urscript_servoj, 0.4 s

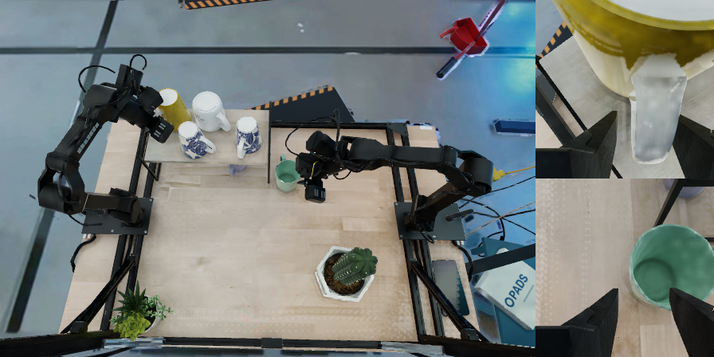R joints -18 89 64 -31 -6 -15, 107 -81 144, 8 55 -83, 100 -4 6, 34. L joints 76 72 67 -64 9 21, 254 367 196, 30 -22 -93, -60 -80 0, 33. Camera -288 16 1037, 40 0 -92, 2 -100 0
servoj([-0.3210, 1.5596, 1.1087, -0.5338, -0.1101, -0.2625]) # right
rq_move(146) # right
servoj([1.3238, 1.2510, 1.1664, -1.1225, 0.1571, 0.3580]) # left
rq_move(149) # left

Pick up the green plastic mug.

servoj([-0.3228, 1.5433, 1.1070, -0.5454, -0.1092, -0.2651]) # right
rq_move(145) # right
servoj([1.3579, 1.2270, 1.3088, -1.2927, 0.1682, 0.3909]) # left
rq_move(147) # left
